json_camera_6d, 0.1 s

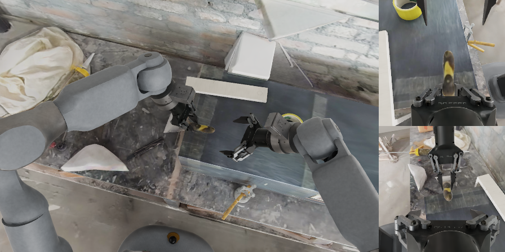R 109 30 988, -62 -1 78, 43 -84 33, 102. L 17 2 1061, 39 43 82, -38 88 -28, 26. Camera 1327, 0 -30 -95
{"right": {"position": [0.109, 0.030, 0.988], "rotation": [-0.658, -0.539, -0.526, 0.425, -0.842, 0.331], "gripper": 0.102}, "left": {"position": [0.017, 0.002, 1.061], "rotation": [0.838, 0.204, -0.507, -0.385, 0.879, -0.281], "gripper": 0.026}}

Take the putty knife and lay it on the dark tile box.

{"right": {"position": [0.095, 0.018, 0.986], "rotation": [-0.735, -0.503, -0.455, 0.398, -0.863, 0.311], "gripper": 0.102}, "left": {"position": [0.017, 0.002, 1.061], "rotation": [0.838, 0.203, -0.507, -0.383, 0.880, -0.281], "gripper": 0.000}}
